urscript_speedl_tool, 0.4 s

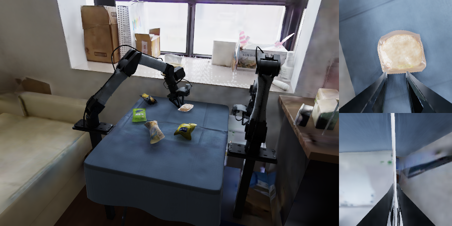R 440 725 1149, -22 96 18, 25 -12 96, 5. L 69 655 1253, 40 89 -21, -54 4 -84, 41. Camera 671, 0 50 87, 100 0 0

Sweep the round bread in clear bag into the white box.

speedl(in_tool([0.000, 0.000, 0.000, 0.00, 0.00, 0.00]), a=5) # right
rq_move(255) # right
speedl(in_tool([0.122, 0.007, 0.083, 0.04, 0.22, -0.08]), a=5) # left
rq_move(152) # left
